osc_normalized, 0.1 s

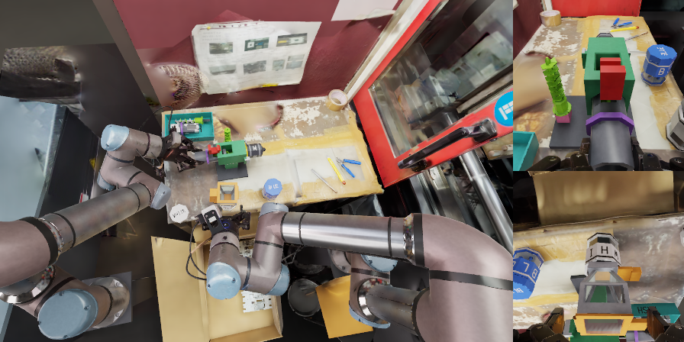R 223 2 171, 69 -11 -71, 15 99 0, 88. L 438 78 122, 1 -71 -71, -100 -1 0, 43. Camera 63 10 982, 32 -15 -94, -17 -98 10

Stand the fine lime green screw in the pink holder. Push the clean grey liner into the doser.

[0.000, 0.000, 0.000, 0.000, 0.000, 0.000, -1.00, -0.003, -0.034, 0.000, 0.000, 0.000, 0.000, 0.94]
